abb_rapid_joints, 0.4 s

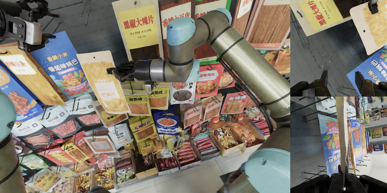R joints 111 -92 62 32 -310 -172, 383 163 1494, 48 88 -2, -87 48 15, 3. L joints 47 -111 50 -93 -67 -73, 386 271 1691, 86 -28 -42, -22 55 -81, 54. Camera -123 92 1800, 71 -5 -70, -24 -96 -17
T_ROB_R: MoveAbsJ [110.9,-92.2,61.6,31.6,-310.0,-171.7], vmax, fine, tool0;
T_ROB_R: g_MoveTo 3.4;
T_ROB_L: MoveAbsJ [46.7,-111.1,50.0,-92.7,-67.5,-73.3], vmax, fine, tool0;
T_ROB_L: g_MoveTo 54.2;

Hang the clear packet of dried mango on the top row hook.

T_ROB_R: MoveAbsJ [108.0,-87.6,52.1,32.2,-314.4,-171.1], vmax, fine, tool0;
T_ROB_R: g_MoveTo 0.0;
T_ROB_L: g_MoveTo 54.0;
